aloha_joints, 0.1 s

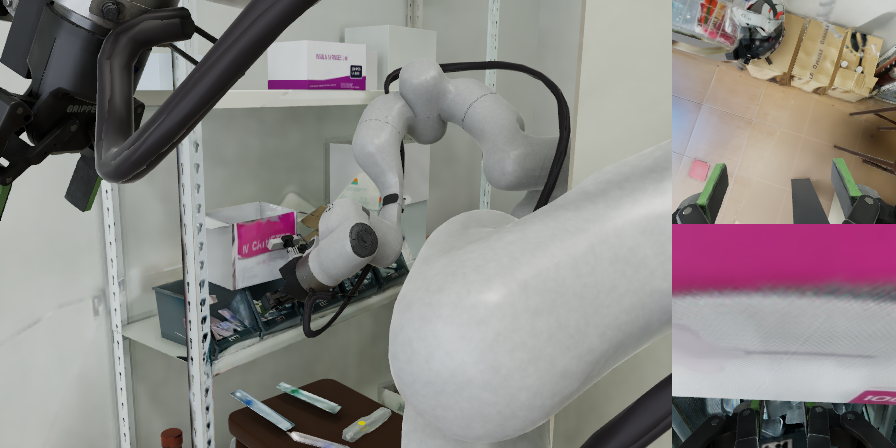R joints -40 61 61 -137 -137 98 136, 552 -331 785, 74 -32 -59, -40 -92 0, 35. L joints 5 -64 5 -161 2 126 11, 345 531 1168, 47 3 -88, -1 -100 -3, 91. Camera -48 917 1265, 33 -92 -21, -94 -34 0
[0.091, -1.110, 0.089, -2.808, 0.039, 2.192, 0.189, 1.00, -0.703, 1.066, 1.068, -2.391, -2.398, 1.717, 2.372, 0.38]

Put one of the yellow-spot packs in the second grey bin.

[0.091, -1.110, 0.089, -2.808, 0.039, 2.192, 0.189, 1.00, -0.730, 1.033, 1.132, -2.460, -2.352, 1.683, 2.379, 0.39]
